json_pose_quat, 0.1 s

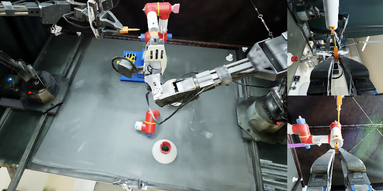R 79 -11 328, 98 21 4, -4 -2 100, 5. L 98 105 337, -32 -95 -2, -1 -2 100, 7. Camera -426 -59 777, 53 9 -84, 15 -99 -2
{"right": {"position": [0.079, -0.011, 0.328], "rotation": [0.450, 0.437, 0.536, 0.565], "gripper": 0.005}, "left": {"position": [0.098, 0.105, 0.337], "rotation": [0.690, 0.706, -0.115, -0.111], "gripper": 0.007}}

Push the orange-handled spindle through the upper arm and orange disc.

{"right": {"position": [0.085, -0.009, 0.328], "rotation": [0.449, 0.438, 0.535, 0.566], "gripper": 0.000}, "left": {"rotation": [0.690, 0.705, -0.116, -0.112], "gripper": 0.000}}
